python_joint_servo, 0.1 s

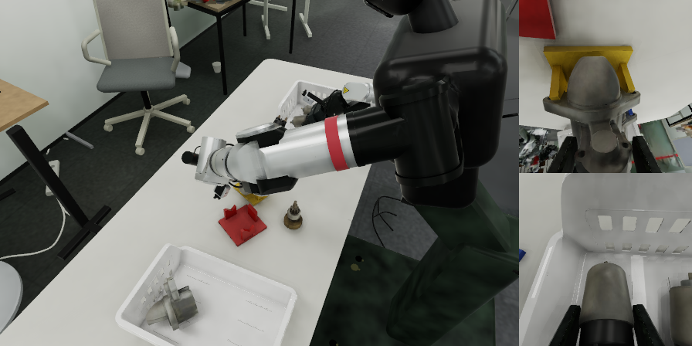R joints -7 -22 -16 -77 121 -32 43, 358 -388 52, 71 9 -70, 12 -99 -1, 49. L joints -80 35 -93 -44 151 46 27, 417 47 127, -4 -66 -75, 96 -24 16, 52. Camera 41 691 913, 31 -61 -73, -89 -45 0
right.servo_j([-0.123, -0.378, -0.275, -1.350, 2.116, -0.558, 0.755])
right.gripper.move(0.049)
left.servo_j([-1.390, 0.615, -1.622, -0.770, 2.630, 0.804, 0.480])
left.gripper.move(0.052)

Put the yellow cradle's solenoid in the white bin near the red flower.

right.servo_j([-0.122, -0.380, -0.270, -1.346, 2.106, -0.549, 0.739])
right.gripper.move(0.064)
left.gripper.move(0.010)
